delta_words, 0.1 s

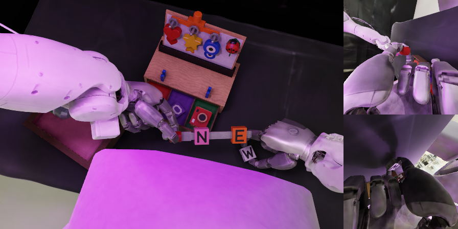R 201 770 119, -47 87 -17, 33 0 -94, 31, tips -49 -75 199, -46 -116 198, -26 -77 97, -6 -78 92, 12 -86 82. L 7 623 131, 59 42 -69, -1 86 51, 18, tips -44 83 193, -43 113 194, -27 81 95, -5 83 90, 13 89 80. Camera 794, 0 96 28, 100 0 0

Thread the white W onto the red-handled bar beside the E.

R right 2 up 24 away 2 tipaway 0 close 31 L right 0 close 18t500500500i500499500m500500500
